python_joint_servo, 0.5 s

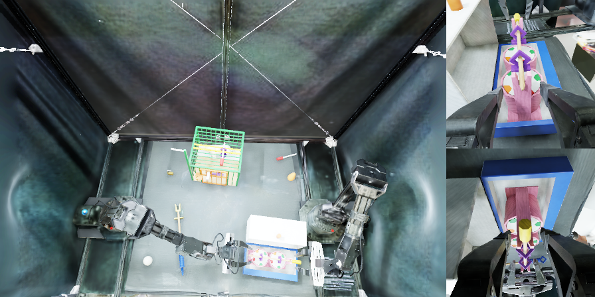R joints 72 -24 50 -29 61 -87, -181 -310 122, 5 42 -91, -99 12 1, 33. L joints -20 30 16 154 34 -162, -158 -122 102, -10 -97 -24, -99 11 -1, 44. Camera -216 10 1234, 44 -1 -90, 1 -100 2
right.servo_j([1.253, -0.414, 0.868, -0.504, 1.072, -1.513])
right.gripper.move(0.033)
left.servo_j([-0.345, 0.522, 0.278, 2.696, 0.589, -2.825])
left.gripper.move(0.044)

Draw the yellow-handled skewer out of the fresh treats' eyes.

right.gripper.move(0.032)
left.servo_j([-0.345, 0.522, 0.278, 2.696, 0.589, -2.824])
left.gripper.move(0.000)
